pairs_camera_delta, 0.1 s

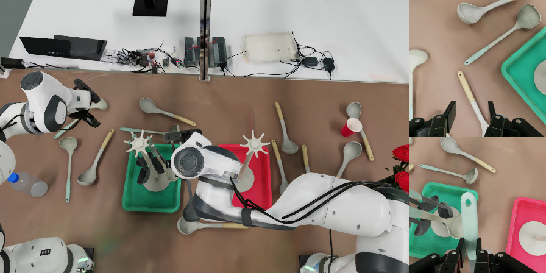R -70 87 965, -10 8 99, 98 -17 11, 19. L -461 -66 1114, 12 28 95, 75 61 -27, 47. Camera 1267, 2 -42 -91

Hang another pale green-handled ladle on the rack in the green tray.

R: position x=-55 y=+20 z=-39 rotation rx=+11.2 ry=-10.0 rz=-14.5 grip=-19 | L: position x=-31 y=-1 z=+35 rotation rx=-4.0 ry=-11.4 rz=-18.0 grip=+1
